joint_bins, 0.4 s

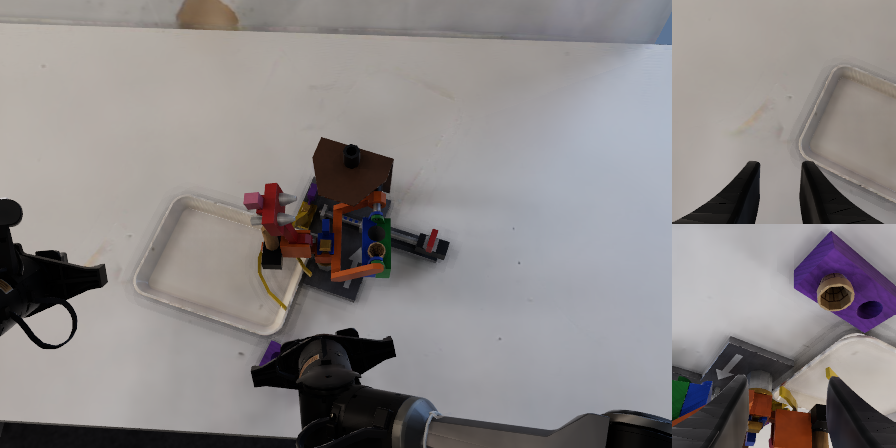R joints 69 100 -61 -37 46 -98, 187 30 109, 48 11 -87, -26 96 -2, 41. L joints 8 49 -45 -2 54 1, 227 331 247, 58 12 -80, 17 -99 -3, 22. Camera -1 -14 873, 43 4 -90, 6 -100 -2

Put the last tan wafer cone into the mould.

145 127 138 121 120 135 106 128 128 128 128 128 128 59
